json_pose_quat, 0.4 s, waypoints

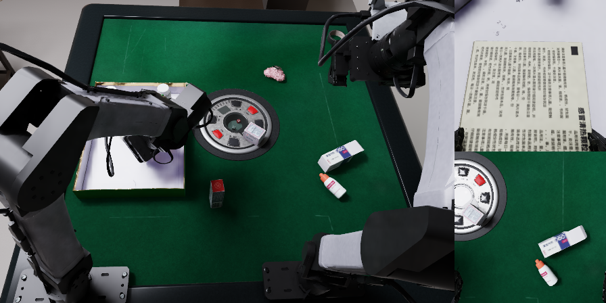R 277 -278 300, 46 -1 -89, -1 -100 0, 94. L 322 124 44, 48 43 -77, 68 -73 2, 64. Camera -121 -1 704, 52 -9 -85, -5 -100 7
{"right": {"position": [0.277, -0.278, 0.300], "rotation": [0.003, 0.972, -0.006, 0.235], "gripper": 0.094}, "left": {"position": [0.322, 0.124, 0.044], "rotation": [0.117, -0.873, -0.348, -0.321], "gripper": 0.064}}

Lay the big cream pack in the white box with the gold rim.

{"left": {"position": [0.334, 0.134, 0.051], "rotation": [0.128, -0.852, -0.355, -0.361], "gripper": 0.062}}
